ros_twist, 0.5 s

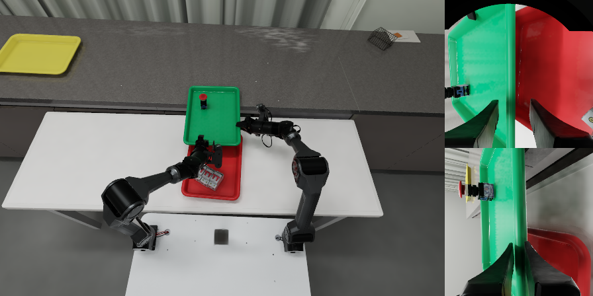R 470 -84 119, 38 81 -44, 0 -48 -88, 11. L 352 65 124, 76 -20 -62, -63 2 -77, 38. Camera -140 9 1001, 48 -1 -87, 1 -100 2

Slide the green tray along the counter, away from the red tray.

right_twist: {linear: {x: 0.000, y: 0.000, z: 0.000}, angular: {x: 0.00, y: 0.00, z: 0.00}}
right_gripper: {position: 0.000}
left_twist: {linear: {x: 0.018, y: -0.006, z: -0.015}, angular: {x: 0.00, y: 0.00, z: -0.02}}
left_gripper: {position: 0.038}
